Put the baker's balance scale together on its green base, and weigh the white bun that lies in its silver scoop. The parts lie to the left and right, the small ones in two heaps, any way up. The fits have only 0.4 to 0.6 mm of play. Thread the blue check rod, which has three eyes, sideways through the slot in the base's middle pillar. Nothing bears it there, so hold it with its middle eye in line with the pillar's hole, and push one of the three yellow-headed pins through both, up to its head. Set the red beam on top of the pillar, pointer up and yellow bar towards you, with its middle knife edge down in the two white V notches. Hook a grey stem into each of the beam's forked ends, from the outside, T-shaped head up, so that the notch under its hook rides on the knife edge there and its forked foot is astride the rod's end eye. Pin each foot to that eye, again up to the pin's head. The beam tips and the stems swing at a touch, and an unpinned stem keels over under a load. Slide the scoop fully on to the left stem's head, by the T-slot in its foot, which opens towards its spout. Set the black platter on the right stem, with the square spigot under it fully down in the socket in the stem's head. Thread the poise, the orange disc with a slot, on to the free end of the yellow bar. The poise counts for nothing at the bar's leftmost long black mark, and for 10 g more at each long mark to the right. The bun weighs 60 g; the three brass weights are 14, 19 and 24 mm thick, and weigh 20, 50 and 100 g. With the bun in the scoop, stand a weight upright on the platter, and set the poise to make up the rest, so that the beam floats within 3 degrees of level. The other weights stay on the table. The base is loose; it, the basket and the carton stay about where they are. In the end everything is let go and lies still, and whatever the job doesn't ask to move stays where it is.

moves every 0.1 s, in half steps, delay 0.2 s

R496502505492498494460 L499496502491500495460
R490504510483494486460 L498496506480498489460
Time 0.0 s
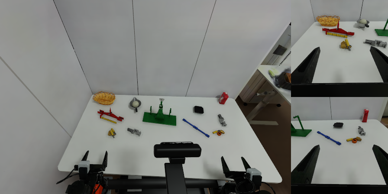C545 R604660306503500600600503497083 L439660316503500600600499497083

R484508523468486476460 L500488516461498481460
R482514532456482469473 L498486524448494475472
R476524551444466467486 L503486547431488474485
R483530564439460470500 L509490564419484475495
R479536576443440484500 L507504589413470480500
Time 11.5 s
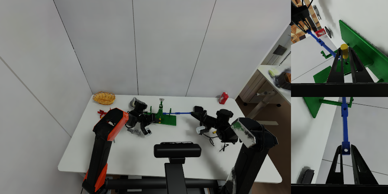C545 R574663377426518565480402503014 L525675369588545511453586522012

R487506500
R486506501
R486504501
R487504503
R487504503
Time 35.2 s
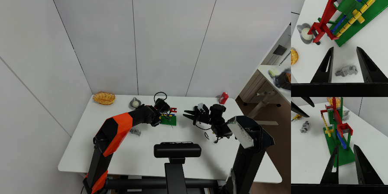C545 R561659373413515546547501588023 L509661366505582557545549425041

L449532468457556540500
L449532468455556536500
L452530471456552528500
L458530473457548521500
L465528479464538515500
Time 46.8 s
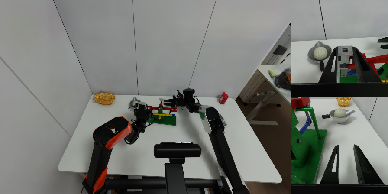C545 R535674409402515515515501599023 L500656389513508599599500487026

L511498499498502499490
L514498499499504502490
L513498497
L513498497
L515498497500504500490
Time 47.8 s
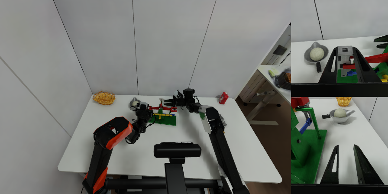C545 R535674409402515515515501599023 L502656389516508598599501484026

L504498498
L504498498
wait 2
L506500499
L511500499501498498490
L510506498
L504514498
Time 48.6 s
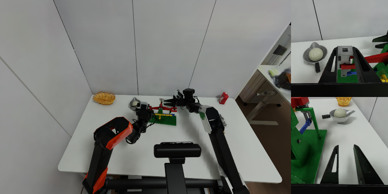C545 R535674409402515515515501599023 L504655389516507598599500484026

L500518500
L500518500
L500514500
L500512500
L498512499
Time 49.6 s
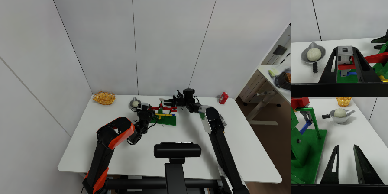C545 R535674409402515515515501599023 L504656389515506599599499485026

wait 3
L499506502
L496510502499502502490
L496510502
L497506503
L497506503
L499506502
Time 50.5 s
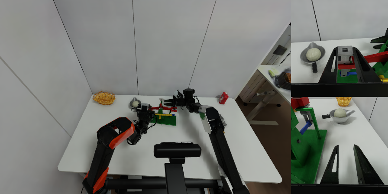C545 R535674409402515515515501599023 L504656389516505599599499484026

L499508502
L499508502
L499506502
L500500500500500500490
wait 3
L499498502497498500490
L496496505494498501490
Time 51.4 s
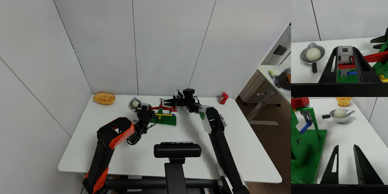C545 R535674409402515515515501599023 L505656389517505598599499483026

L497496503
L496494502
L496496502
L496498502
L496498502
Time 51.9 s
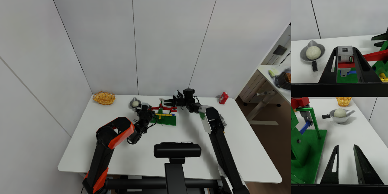C545 R535674409402515515515501599023 L505657389517509598599500483026

L496498502
L496498502
L496498502
L496498502
L496498502
L497498500
L499498502
hold
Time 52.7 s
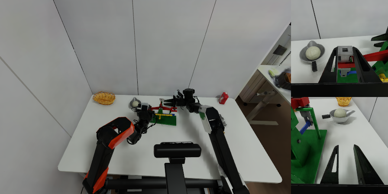C545 R535674409402515515515501599023 L505657389517508598599499483026

R513498500498502499500 L500498500500498500522
R525496498500506497500 L500498500500498500522
R544496487497516495517 L500498500500500500518
R561494480494524492517 L503494500
R588492466490534490509 L501490483
R607492456485542487500 L502490466
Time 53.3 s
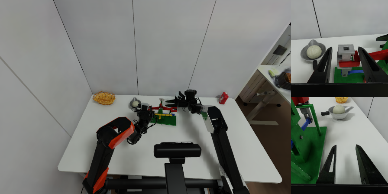C545 R543675406406521526527504596039 L504658389515509598599500485047

R620494446483546486500 L490494455493502502482
R622494443484548484500 L477500452485502506482
R622496440481548485500 L455502457472500508490
R621496439481546485500 L444502461464498509500
R619496440480546483500 L432500460460492508500
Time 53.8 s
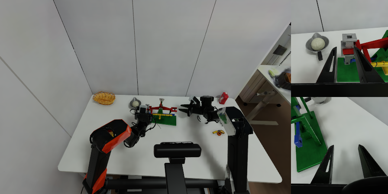C545 R572675393427539556564510577040 L498662380514526596599503485030

R619498440479546485500 L429500457458490507500
R619496440479544485500 L429500454452490505500
R622496440479544485500 L426500452449486502500
R622494440479544485500 L420502449444480498500
R620494443480544483500 L417506447441476496500
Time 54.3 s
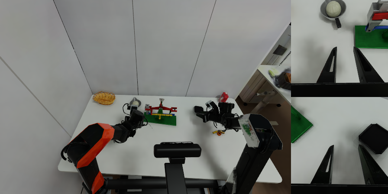C545 R601675379459559569589511544040 L480667367503567574600504493029

R620494443477542484500 L408510442431468492500
R618496442476540485500 L402514437425462490500
R606492450479536488500 L408512445429460488500
R591492456483532489500 L419514451435460488500
R568496471488524493500 L438514465452466489500
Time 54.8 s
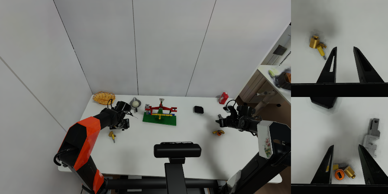C545 R626675366488576564599505512040 L459670353496596527599499517030

R551500480491516495500 L452516473464474491500
R525512495494508498500 L475520487478486495500
R508522506 L488528495491494498500
R501520508 L498520499
R500512503 L501508496
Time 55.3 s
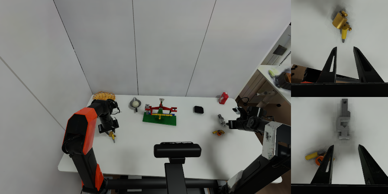C545 R636677362499580559600501499040 L449675347500600499593500536030

hold
hold
hold
R499516507 L504516498500504500500
R499530514 L507532498500506500500
R496550520 L505550494
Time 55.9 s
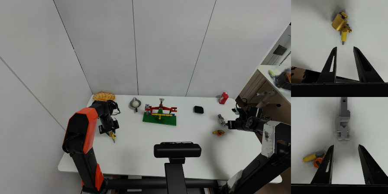C545 R637678363500580560600501499040 L449677347501600499593500536029

R497558523497498500500 L504560493
R496554520 L502554491
R497544516 L502544491
R499522507500500500460 L504524495497502500471
R499508502500500500460 L503510497498502499471
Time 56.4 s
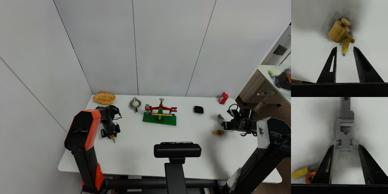C545 R636690368499581559600501500033 L450689346500600499594500535022

R500502500500500500474 L503502500500502500486
R498502499500500500475 L501502498500500500490
R498502499500500500475 L501502498500500500490
L501502498500500500490
hold
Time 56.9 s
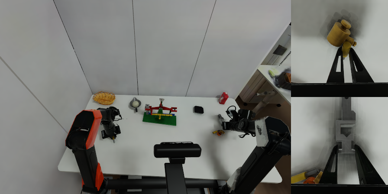C545 R636690369500580560600501500026 L450689346501600499594500534011

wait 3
R503484500 L500486500
R506466499 L499470502
R493454499499492494490 L505462507504508498490
R481446505504484485490 L511460512508518494490
R455450504504466473490 L523472513512534489490
R436460496501452464490 L530484517517546486490
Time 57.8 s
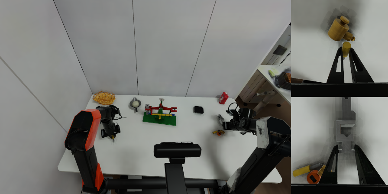C545 R633685367500582557600495508026 L451684346503600499597497524011

R412460490500438456490 L539490522521560484490
R399460487501430449490 L543492523525572482490
R391456488502426447490 L546494525530576483490
R391456488502426447490 L548494524533574486490
R390456489504426449490 L548494524534574487490
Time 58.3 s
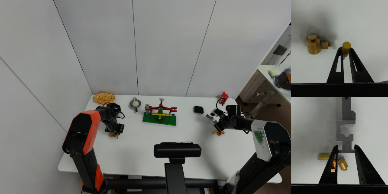C545 R614678364503584555574461555026 L460682352520597511594485468011

R390456489505426447490 L548494524536574488490
R388454491508426447490 L546496525539572491490
R384452490508426450490 L548496524540572492490
R384454490508426450490 L546496523543570492490
R383454491509426448490 L546498523545568493490
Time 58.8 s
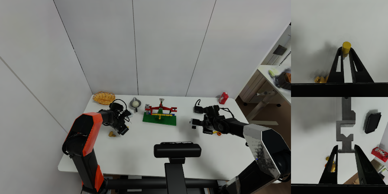C545 R588670360507581558500442581026 L473681358540589523549500413011

R380458489511428446490 L546498523548566495490
R378460488512430448490 L548496524549566497490
R378462485513430446490 L548496524552564496490
R378460485515430445490 L546498523552562496490
R379462486515434447490 L546498520554560498490
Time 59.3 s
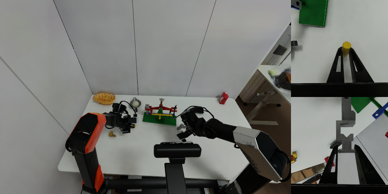C545 R557660357506571570421460547026 L486680365562573529486547413011

R382462486516436449490 L547498521557560497490
R401468485516448459490 L547498521559558497490
R418472487514460467490 L546498523559554497490
R443478494511472478490 L543498520557548497490
R459482497509480486490 L539498519552544496490
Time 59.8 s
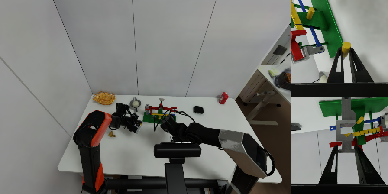C545 R535654353498562578400493503026 L497678370577558527454580461011

R482488500505492494490 L533498517541534498490
R490490502 L526500519533524498490
R496490505 L515498526518512500490
R497492503 L505498532
R499492502 L499496523
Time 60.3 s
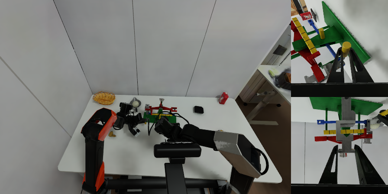C545 R530653353496560580400501494026 L504678373585548523450586503011

R499492502 L498496512
R499494502 L496498505
R500496503 L498496506
L498496506
L497496503
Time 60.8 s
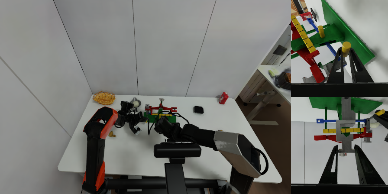C545 R530653353496560580400500495026 L505678376585548522450586504011

hold
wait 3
L501498506
L500496510
L500496513
L500500510
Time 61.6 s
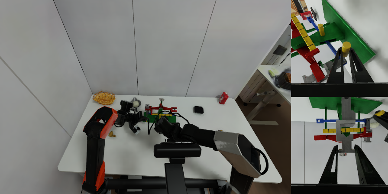C545 R530652353496560580400500495026 L504677377585548523450586504011

L501502508
L501502506
L502500507
L502500510
L503500513
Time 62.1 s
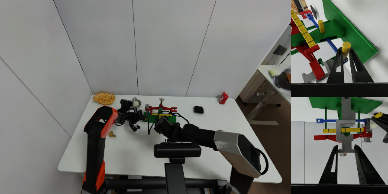C545 R530652353496560580400500495026 L504677379585548523450586504011

L503502513
L505502512
L508502512500498500490
L506500508
L500500500
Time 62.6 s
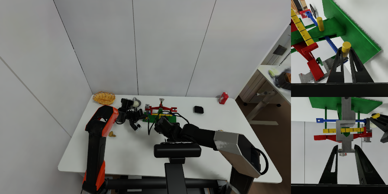C545 R530652353496560580400500495026 L505678381585548522450586503011

L500500500
hold
hold
hold
L503500505
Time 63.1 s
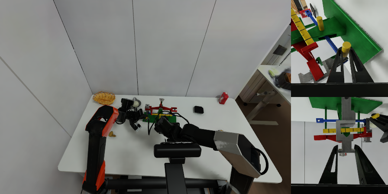C545 R530652353496560580400500495026 L505678381585548523450587503011

L502500510
L503500513
L500500500
L500500500
hold
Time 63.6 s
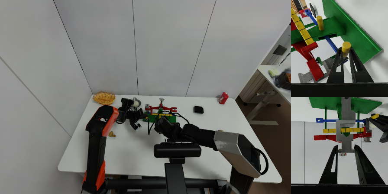C545 R530652353496560580400500495026 L505678381585548523450586503011

hold
hold
L500500487
L500500474497502500490
L499498470498504499490
L500498472
